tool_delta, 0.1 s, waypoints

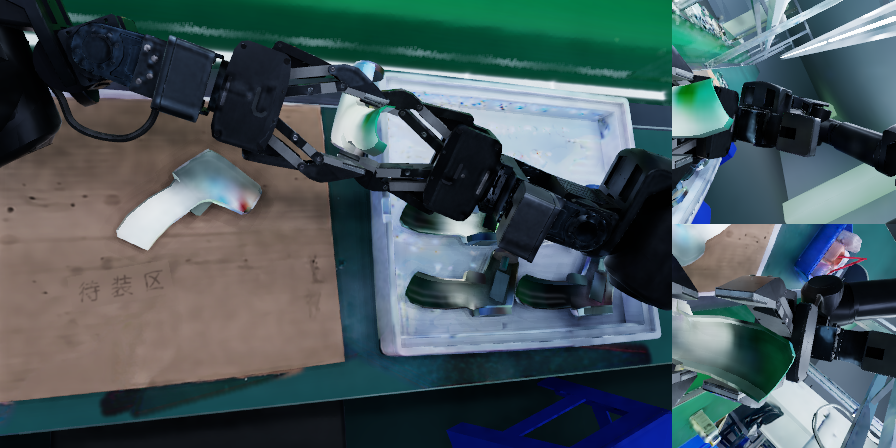R 207 503 206, -90 25 37, 16 -59 79, 50. L 193 464 186, 97 -6 -22, -16 45 -88, 54. Camera 697, 33 92 21, 94 -34 0

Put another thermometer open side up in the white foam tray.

R500500500500500500458 L499498497500499501502
